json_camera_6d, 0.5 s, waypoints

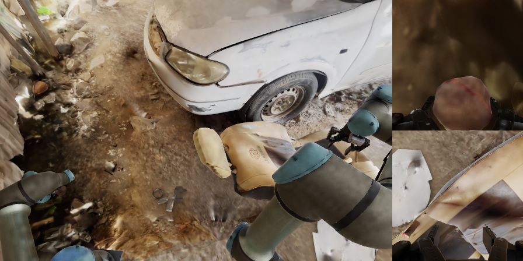R 610 78 903, 0 63 78, -86 -39 32, 63. L -958 424 1491, 4 49 87, -56 73 -39, 74. Camera 1171, 0 -63 -78
{"right": {"position": [0.610, 0.078, 0.903], "rotation": [-0.504, 0.672, -0.542, -0.864, -0.392, 0.317], "gripper": 0.063}, "left": {"position": [-0.958, 0.424, 1.491], "rotation": [0.830, 0.469, -0.301, -0.556, 0.735, -0.388], "gripper": 0.074}}

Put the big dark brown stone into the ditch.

{"right": {"position": [0.610, 0.078, 0.903], "rotation": [-0.504, 0.672, -0.542, -0.863, -0.392, 0.318], "gripper": 0.064}, "left": {"position": [-0.958, 0.427, 1.496], "rotation": [0.831, 0.469, -0.300, -0.555, 0.735, -0.388], "gripper": 0.034}}
